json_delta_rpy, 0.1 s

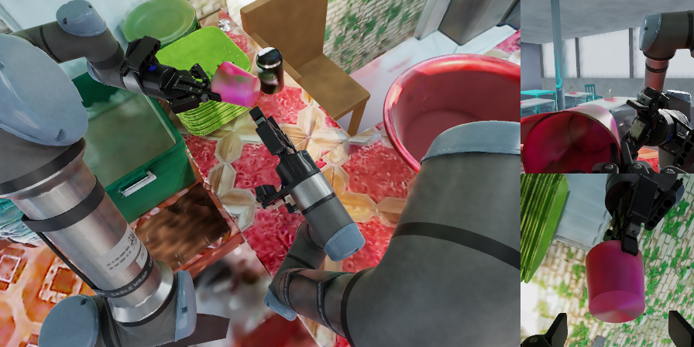R 459 134 466, 73 64 23, -42 16 89, 87. L 485 234 482, -19 -98 1, -98 19 -1, 5. Camera 87 8 964, 42 18 -89, 19 -98 -10

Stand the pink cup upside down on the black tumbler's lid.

{"right": {"position": {"x": 1.7, "y": 1.6, "z": 0.8}}, "left": {"grip": 0.00}}
